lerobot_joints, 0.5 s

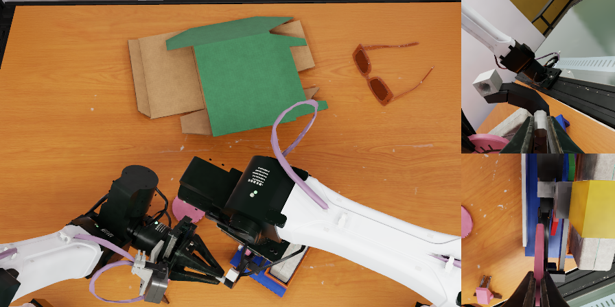R joints 62 98 86 -78 5 95, 157 -36 145, 8 -3 -100, -55 -84 -1, 6. L joints -35 85 21 25 82 83, 97 32 123, -48 -87 -9, -59 40 -70, 10. Camera -7 -6 850, 40 2 -92, 0 -100 -2
{"right_j1.pos": 61.9, "right_j2.pos": 98.2, "right_j3.pos": 86.3, "right_j4.pos": -77.9, "right_j5.pos": 4.9, "right_j6.pos": 95.5, "right_grip.pos": 6, "left_j1.pos": -34.8, "left_j2.pos": 84.9, "left_j3.pos": 21.5, "left_j4.pos": 24.9, "left_j5.pos": 82.5, "left_j6.pos": 83.4, "left_grip.pos": 11}

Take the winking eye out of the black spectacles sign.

{"right_j1.pos": 64.0, "right_j2.pos": 93.8, "right_j3.pos": 87.9, "right_j4.pos": -83.0, "right_j5.pos": 5.1, "right_j6.pos": 97.4, "right_grip.pos": 0, "left_j1.pos": -34.7, "left_j2.pos": 84.6, "left_j3.pos": 21.9, "left_j4.pos": 24.4, "left_j5.pos": 81.9, "left_j6.pos": 83.9, "left_grip.pos": 8}
